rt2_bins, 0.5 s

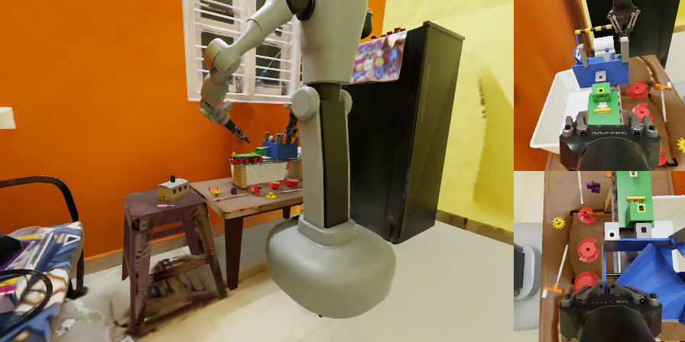R 309 -55 243, 0 28 -96, 100 -2 0, 4. L 377 193 281, 10 -76 -64, -99 1 -16, 59. Camera -814 885 450, 81 -53 -25, -54 -84 1

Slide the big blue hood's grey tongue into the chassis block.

0 128 134 121 128 128 128 255 128 128 128 128 128 128 105
